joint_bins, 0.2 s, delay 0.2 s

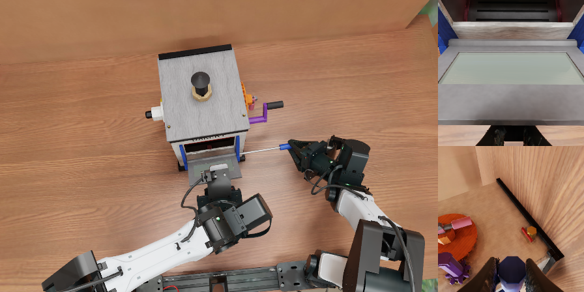R joints -19 84 25 18 -49 73, 334 -230 107, 71 55 -44, -51 -4 -86, 16. L joints -67 92 62 -42 -42 -65, 232 -12 143, 69 5 -72, 8 -100 1, 16. Camera 54 -9 947, 34 -2 -94, -9 -100 -1

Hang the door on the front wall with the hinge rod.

133 125 126 130 132 133 30 128 128 128 128 128 128 0
